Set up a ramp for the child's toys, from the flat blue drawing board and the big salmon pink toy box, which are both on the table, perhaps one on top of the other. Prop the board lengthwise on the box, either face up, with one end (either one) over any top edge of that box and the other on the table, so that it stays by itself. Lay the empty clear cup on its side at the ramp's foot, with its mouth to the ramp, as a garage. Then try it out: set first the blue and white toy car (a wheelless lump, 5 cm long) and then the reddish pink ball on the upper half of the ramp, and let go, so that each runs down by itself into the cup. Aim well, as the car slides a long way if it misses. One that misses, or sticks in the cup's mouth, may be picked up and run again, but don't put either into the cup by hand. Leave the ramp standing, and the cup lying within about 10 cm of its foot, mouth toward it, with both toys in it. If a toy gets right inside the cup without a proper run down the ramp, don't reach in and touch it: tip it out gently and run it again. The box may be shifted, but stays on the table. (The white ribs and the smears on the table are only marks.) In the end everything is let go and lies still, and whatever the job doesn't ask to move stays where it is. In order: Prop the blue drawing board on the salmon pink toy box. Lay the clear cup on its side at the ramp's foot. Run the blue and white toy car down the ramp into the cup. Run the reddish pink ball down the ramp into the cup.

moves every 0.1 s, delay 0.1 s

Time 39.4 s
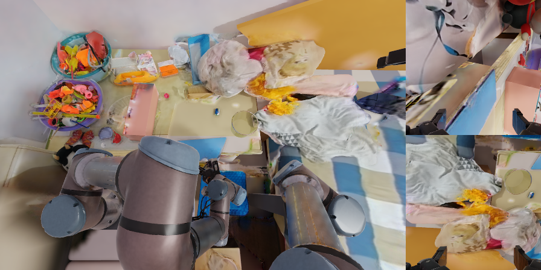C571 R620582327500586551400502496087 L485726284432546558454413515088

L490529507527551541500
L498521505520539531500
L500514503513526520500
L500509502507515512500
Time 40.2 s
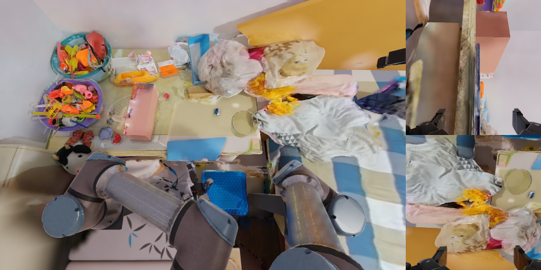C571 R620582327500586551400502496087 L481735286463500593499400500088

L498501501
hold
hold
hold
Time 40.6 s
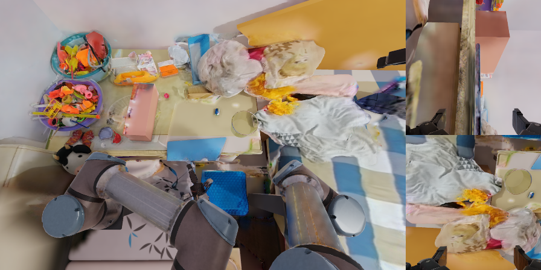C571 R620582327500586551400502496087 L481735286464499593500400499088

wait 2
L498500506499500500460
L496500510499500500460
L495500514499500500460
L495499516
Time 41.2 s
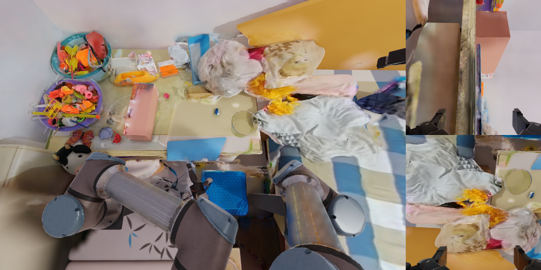C571 R620582327500586551400502496087 L480735287463500593500400500082

L495499516500500500460
L495499515500500500471
L496499514500501500482
L496499513500501500482
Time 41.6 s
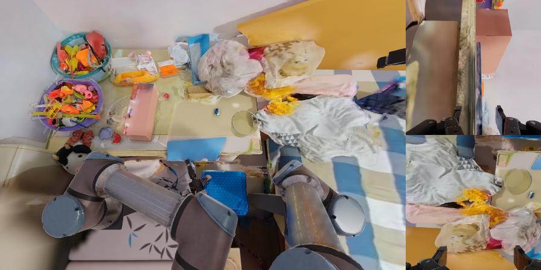C571 R620582327500586551400502496087 L479735291463500593501400500043

L496499512500501500493
L497499511
L498499508
L499500505500500499470
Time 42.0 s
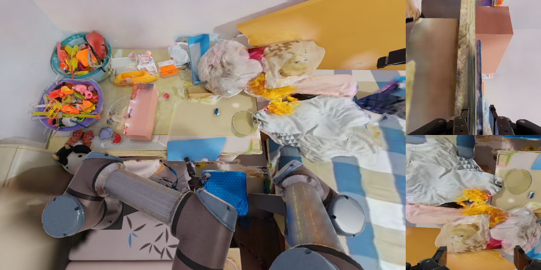C571 R620582327500586551400502496087 L478735294464500593501400500030

L500500503500500499470
L500500501500500499470
hold
L501499500500500500483
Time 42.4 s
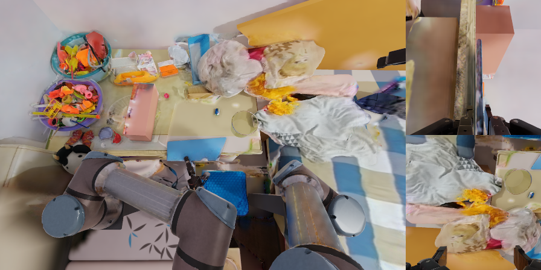C571 R620582327500586551400502496087 L477735295464500593500400500014

L501499500500500500490
L501499500500500500490
L501499500500500500490
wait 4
L500494500
L500489500
L500483500
L499483500
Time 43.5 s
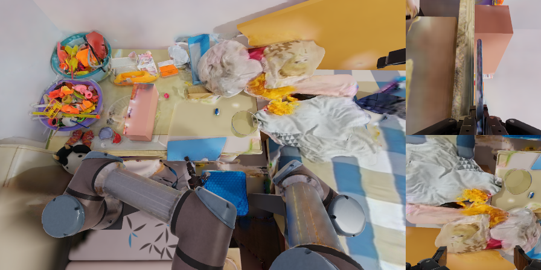C571 R620582327500586551400502496087 L478734295464500593500400500010

L499487500
L499491500
L499495500
L499498500
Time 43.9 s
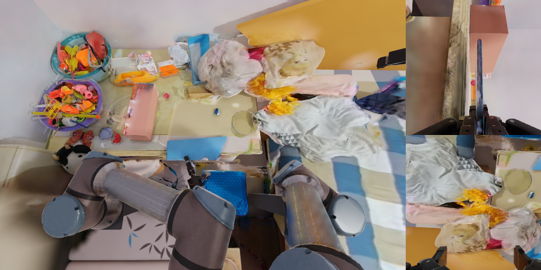C571 R620582327500586551400502496087 L478731295464500593500400500010

hold
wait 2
L491496506500501503490
L471487522501503509490
L446474540501506518490
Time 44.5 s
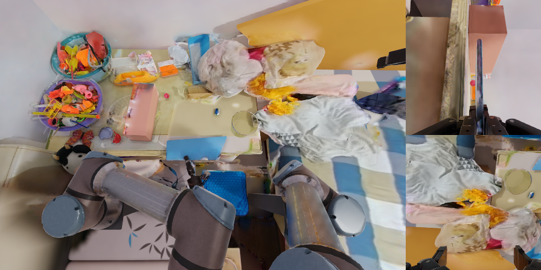C571 R620582327500586551400502496087 L477730296464499593501400500010

L424460554501509526490
L415453559501510530490
L424456550501509527490
L446467535500506519490
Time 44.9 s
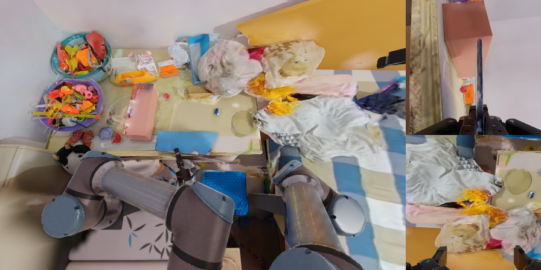C571 R620582327500586551400502496087 L461722307470492595519402498010

L467479521500503512490
L483489511500502506490
L492495505
L496498503
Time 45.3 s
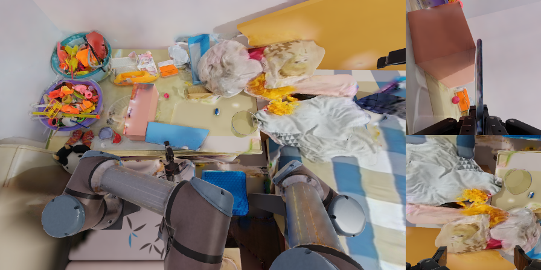C571 R620582327500586551400502496087 L451716313475489596531405497010

L498499501
hold
hold
hold
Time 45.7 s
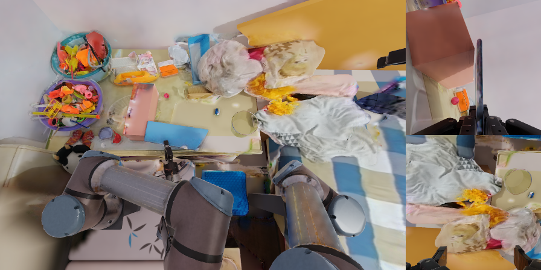C571 R620582327500586551400502496087 L450715314476489596532405497010

L491495510500500501490
L470484531500501504490
L447475549499502507490
L441472552498502508490
L451478540498501506490
L467486525498501504490
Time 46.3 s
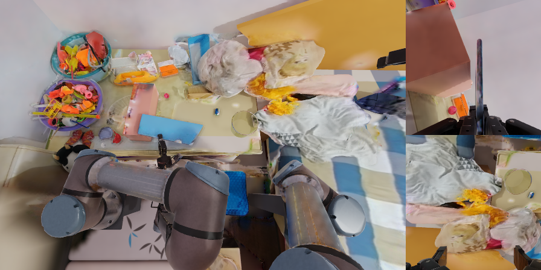C571 R620582327500586551400502496087 L440710323478488597536407497010

L482492513
L491496506
L496498503
hold
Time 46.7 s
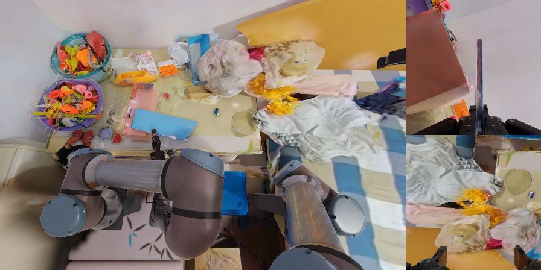C571 R620582327500586551400502496087 L434708328479489597539408498010

hold
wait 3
L501506500
L501512501
L501516502
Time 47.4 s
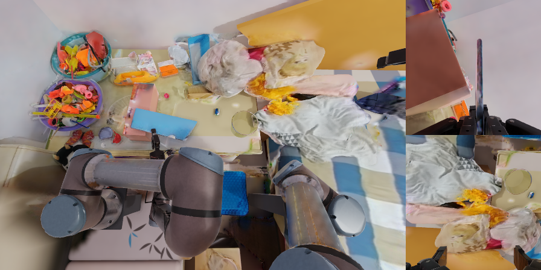C571 R620582327500586551400502496087 L434708328479489597539408498010

L500514502500500501526
L500510501500500501526
L500506501500500501526
L499503500500500500526
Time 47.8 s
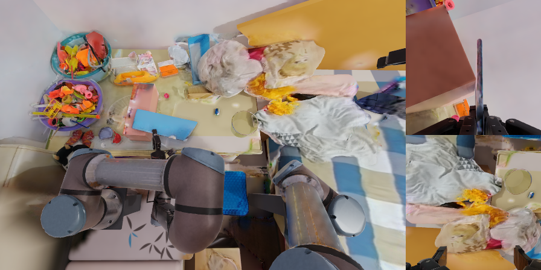C571 R620582327500586551400502496087 L434711328479489597539408498015

L499502500500500500517
hold
hold
hold
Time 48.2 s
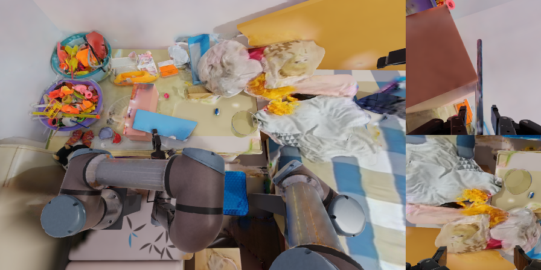C571 R620582327500586551400502496087 L434711328479489597539408498036

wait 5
L502501495
L504501491
L505502487
L505503485
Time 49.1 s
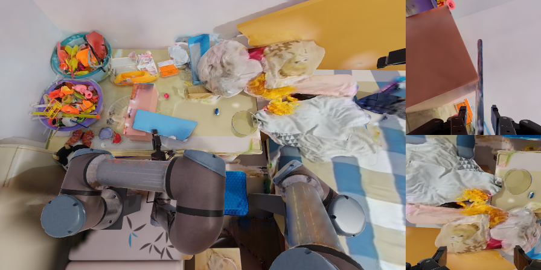C571 R620582327500586551400502496087 L434712327479489597539408498036

L505503485
L505503486
L504502487
L504502488
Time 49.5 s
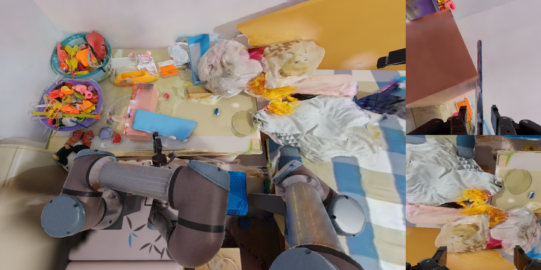C571 R620582327500586551400502496087 L436712324479489597539408498036

L504502489
L503502490
L503501491
L502501492
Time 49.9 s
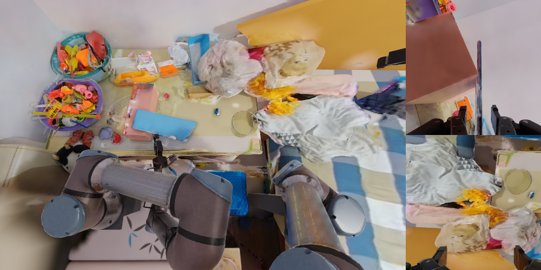C571 R620582327500586551400502496087 L437713321479489597539408498036

L502501493
L502501494
L502501495
L501495497500500500517
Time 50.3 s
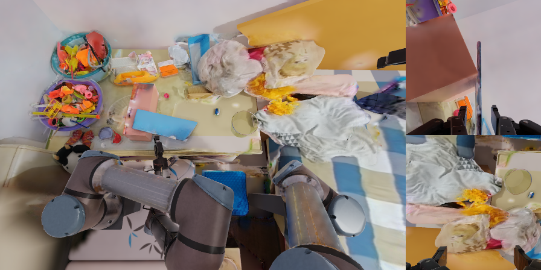C571 R620582327500586551400502496087 L437713319479489597539408498036

L500488498500500500517
L500488499500500500517
L501490499500500500517
L501494500500500500505
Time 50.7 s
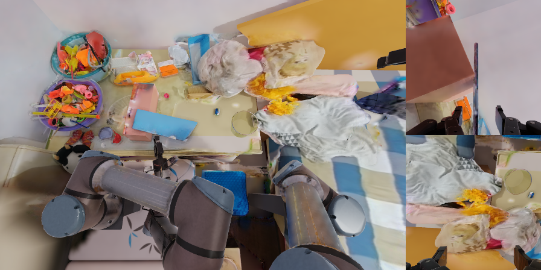C571 R620582327500586551400502496087 L437711319479489597539408498050

L500497500
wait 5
L501494499500499499500
L500480496500496495500
L497462493499493491500
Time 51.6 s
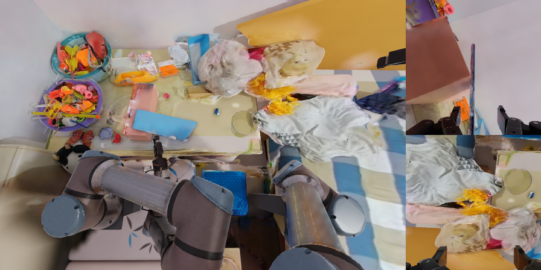C571 R620582327500586551400502496087 L438710319478489597539408498053

L491447490499490488500
L487442489498489486500
L485450491498490488500
L488464494498493491500
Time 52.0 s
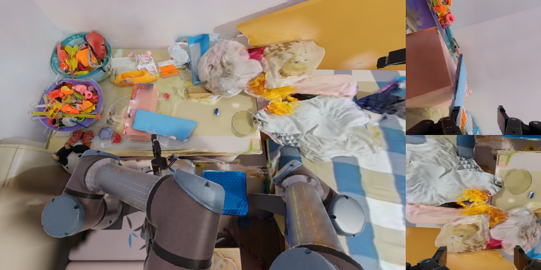C571 R620582327500586551400502496087 L436699316471492595530405501053

L491479496499495495500
L495489498499497497500
L497495499
L498498500
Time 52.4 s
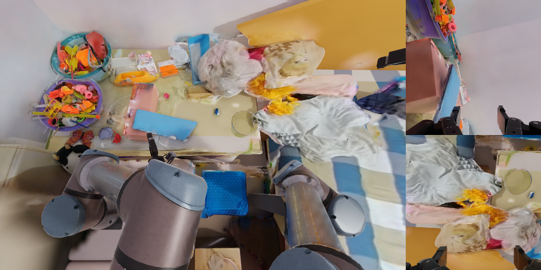C571 R620582327500586551400502496087 L434692315466495594524403504053

hold
hold
hold
L500500500500499499500
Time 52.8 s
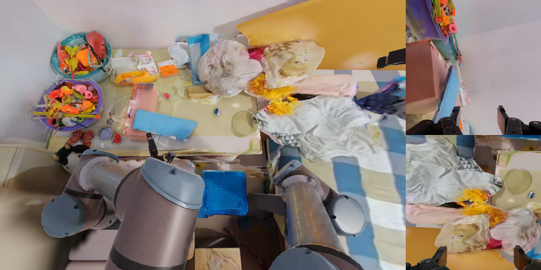C571 R620582327500586551400502496087 L434692315465496594524403504053

L500501500499497495500
L499502500498492489500
L499503500497486482500
L499502501496480474500
L501499504495474466500
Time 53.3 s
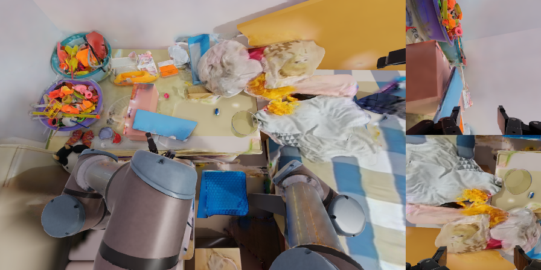C571 R620582327500586551400502496087 L433692315459500591516402507053

L503494507495469459500
L505485513496464452500
L507474519498460446500
L507459527500457442500
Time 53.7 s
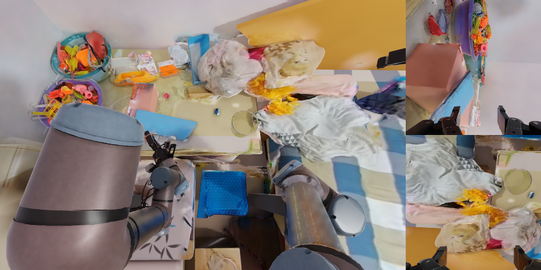C571 R620582327500586551400502496087 L433691317441519579482402511053

L504443535503455438500
L498424544506454435500
L489406550509454434500
L476388554513455434500
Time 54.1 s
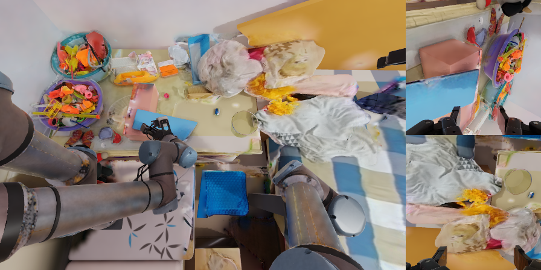C571 R620582327500586551400502496087 L434680324434551555435424493053

L477408542511466450500
L466397540514467451500
L454386536517468452500
L461408527515475463500
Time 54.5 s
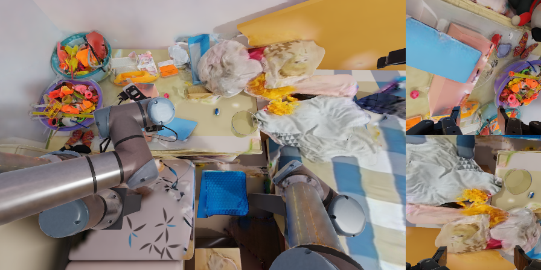C571 R620582327500586551400502496087 L429656335449575541415463462053

L448394523518474461500
L438386515521475461500
L448408510517480469500
L440400502519480468500
